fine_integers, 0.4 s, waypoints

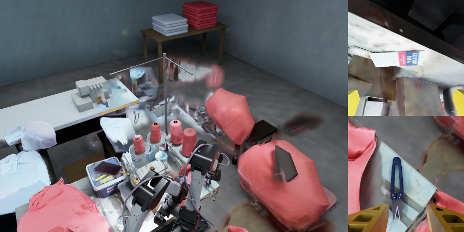R 211 -503 94, 34 -39 -85, -75 -66 0, 36. L 189 -141 61, 36 27 -89, -56 83 2, 94. Camera -460 208 1226, 67 -44 -59, -55 -83 0
21147,-50253,9433,25734,-11657,7202,3611,18877,-14148,6063,-7862,25749,2193,9400

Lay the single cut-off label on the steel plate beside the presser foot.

18636,-49400,12928,25737,-11431,7478,3638,18866,-14164,6089,-7885,25738,2176,9400
